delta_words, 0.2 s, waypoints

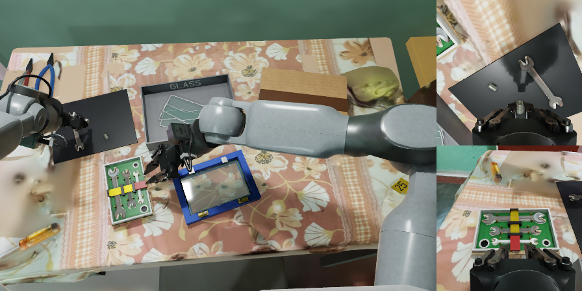R -188 842 280, -64 74 -18, -27 0 96, 28. L -390 858 448, 9 93 36, -97 0 25, 13. Camera 916, 0 91 41, 100 0 0

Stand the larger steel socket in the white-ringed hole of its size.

R close 1 L right 2 up 8 tipaway 0 close 13
